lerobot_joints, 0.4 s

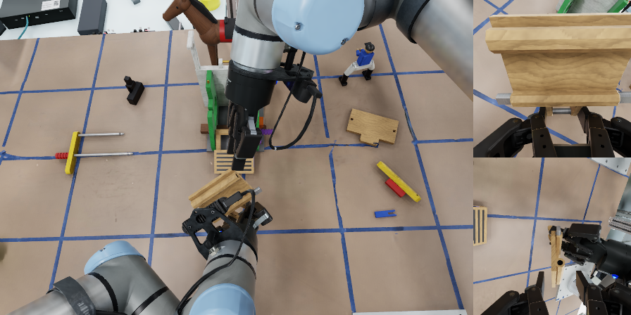R joints 109 -74 77 -68 -69 97, 397 4 292, -51 22 -83, -86 -19 48, 43. L joints -136 -92 -136 -10 115 288, 328 1 161, 63 -6 -77, 40 -83 39, 41. Camera 175 -20 791, 40 4 -91, -2 -100 -5
{"right_j1.pos": 108.9, "right_j2.pos": -73.6, "right_j3.pos": 77.4, "right_j4.pos": -68.0, "right_j5.pos": -68.8, "right_j6.pos": 96.6, "right_grip.pos": 50, "left_j1.pos": -136.2, "left_j2.pos": -92.2, "left_j3.pos": -135.8, "left_j4.pos": -9.9, "left_j5.pos": 114.6, "left_j6.pos": 288.3, "left_grip.pos": 47}

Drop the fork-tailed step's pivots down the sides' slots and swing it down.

{"right_j1.pos": 109.4, "right_j2.pos": -74.1, "right_j3.pos": 80.5, "right_j4.pos": -70.7, "right_j5.pos": -68.6, "right_j6.pos": 97.1, "right_grip.pos": 43, "left_j1.pos": -136.2, "left_j2.pos": -92.2, "left_j3.pos": -135.8, "left_j4.pos": -9.9, "left_j5.pos": 114.6, "left_j6.pos": 288.3, "left_grip.pos": 1}
